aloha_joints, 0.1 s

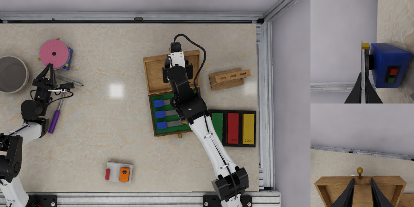R joints 27 124 112 -24 15 10, 568 -167 205, 81 12 -57, 14 -99 0, 35. L joints -7 135 57 78 7 91, 552 310 84, 97 -24 1, 1 1 -100, 6. Camera 355 -94 1230, 5 -1 -100, 0 -100 1
[-0.125, 2.348, 1.002, 1.356, 0.119, 1.589, 0.06, 0.467, 2.163, 1.953, -0.415, 0.257, 0.182, 0.36]

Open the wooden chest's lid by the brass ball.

[-0.121, 2.340, 0.982, 1.361, 0.124, 1.588, 0.22, 0.473, 2.056, 1.881, -0.533, 0.222, 0.334, 0.37]
